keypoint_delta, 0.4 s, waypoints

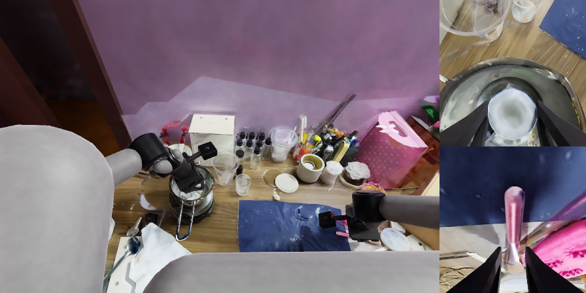R 424 666 269, 34 94 -8, 23 0 97, 22. L -70 550 389, 38 90 21, 48 0 -88, 45. Base. Camera 685, 0 71 70, 100 1 0

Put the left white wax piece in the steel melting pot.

R500504500499500496501500505 L501509500479500538521500459 B500500500
